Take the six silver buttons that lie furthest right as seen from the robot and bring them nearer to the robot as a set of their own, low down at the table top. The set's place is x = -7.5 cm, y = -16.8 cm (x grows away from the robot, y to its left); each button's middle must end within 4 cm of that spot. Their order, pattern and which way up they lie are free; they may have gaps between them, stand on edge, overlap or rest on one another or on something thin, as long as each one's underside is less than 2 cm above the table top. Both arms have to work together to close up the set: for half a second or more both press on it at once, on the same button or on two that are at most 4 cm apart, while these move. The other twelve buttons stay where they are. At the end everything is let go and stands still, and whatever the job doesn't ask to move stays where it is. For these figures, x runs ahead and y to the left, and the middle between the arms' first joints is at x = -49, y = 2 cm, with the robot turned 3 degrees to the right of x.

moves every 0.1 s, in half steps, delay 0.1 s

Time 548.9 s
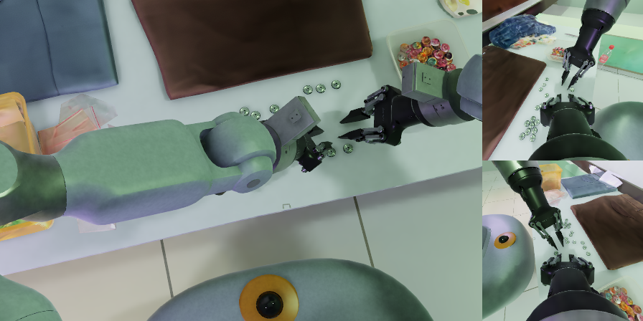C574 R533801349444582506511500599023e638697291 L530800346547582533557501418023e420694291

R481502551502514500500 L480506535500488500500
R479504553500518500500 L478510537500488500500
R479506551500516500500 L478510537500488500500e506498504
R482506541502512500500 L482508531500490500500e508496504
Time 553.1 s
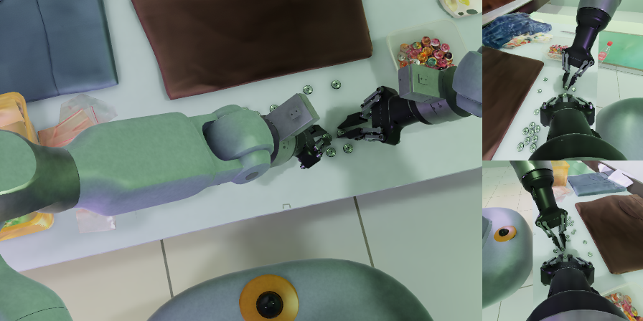C574 R533806348443582502501498600016e636699293 L532806346550582529550501413015e423694294

R502482496498500500507 L496480502500498500507
R504466496 L494464500
R502470502 L498470502
R498484502 L500486502
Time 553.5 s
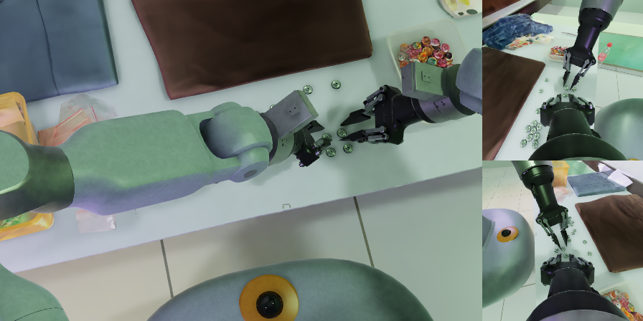C574 R534802348444583501501499600023e637698293 L531802347550582530550501414023e422692293

R498494498
R498494498
R498494498
R498496498
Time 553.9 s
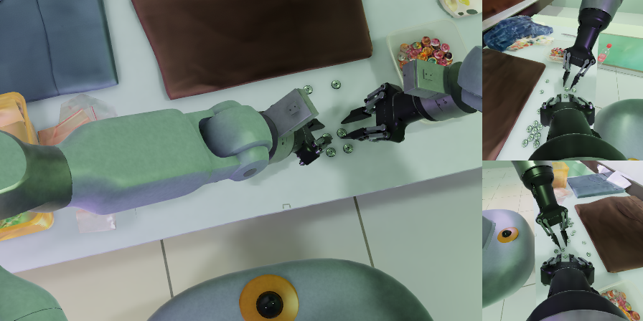C574 R534802348444583501501499600023e637697292 L531802347550582529550501414023e422692293

hold
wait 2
R497496526500510500500 L493496524500494500500
R495494550500520500500 L485492547500486500500
R494496572502526500500 L476496571502480500500
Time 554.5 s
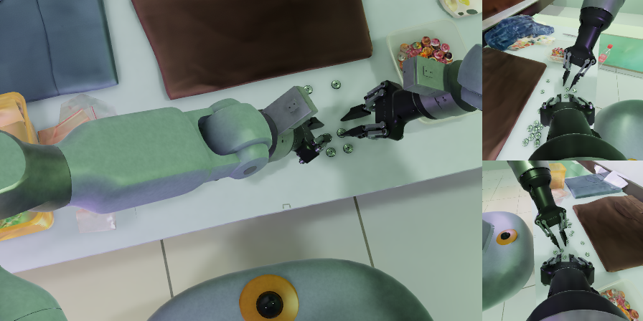C574 R534801352444583504508500600023e636698293 L529801350548582531554500416023e422692293

R494502570502526500500 L478502569502480500500
R495506558502522500500 L481506557500482502500
R498510544500516500500 L486508545500486500500
R498510536500512500500 L490508538500490500500
